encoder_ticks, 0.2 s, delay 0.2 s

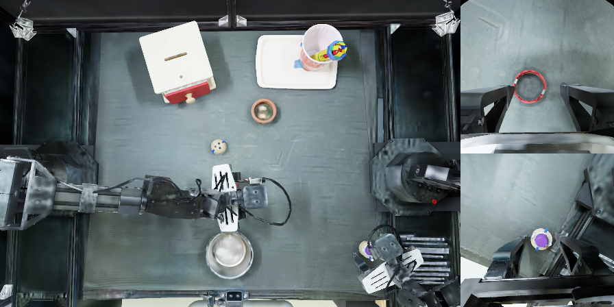R joints 72 1 47 -18 59 147, -188 -355 20, 33 18 -93, 47 -88 0, 62. L joints -7 17 15 14 27 -26, -40 -28 60, 5 -50 -86, -99 -12 2, 53. Camera 3 -6 849, 8 1 -100, 0 -100 -1
2872,2060,2578,1842,2717,3719,62,1965,2242,2224,2212,2355,1751,53

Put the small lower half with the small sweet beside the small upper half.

2872,2060,2578,1842,2717,3719,63,1940,2281,2206,2295,2359,1620,54
